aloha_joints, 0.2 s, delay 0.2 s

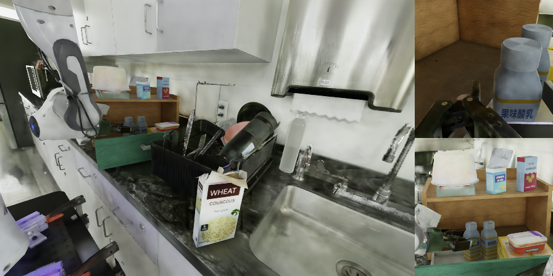R joints 2 14 40 -153 -148 112 -18, 470 307 102, 95 24 -20, 24 -97 0, 70. Camera 91 -488 352, 75 58 -32, 63 -77 9
[0.038, 0.250, 0.703, -2.672, -2.588, 1.961, -0.319, 0.79]

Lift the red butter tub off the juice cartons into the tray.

[0.030, -0.071, 0.784, -2.790, -2.256, 2.244, -0.384, 1.00]
